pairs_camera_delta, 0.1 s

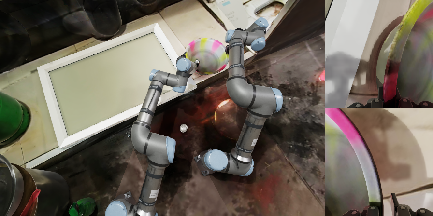R 475 -388 1297, -36 36 86, 93 3 37, 19. L 232 -274 1252, 38 -12 92, 54 -77 -33, 16. Camera 1263, 0 -35 -94

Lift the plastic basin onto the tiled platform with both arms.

R: position x=-1 y=+1 z=+1 rotation rx=-0.1 ry=+0.1 rz=-0.1 grip=-19 | L: position x=-1 y=+1 z=+3 rotation rx=-0.1 ry=+0.0 rz=+0.0 grip=-16
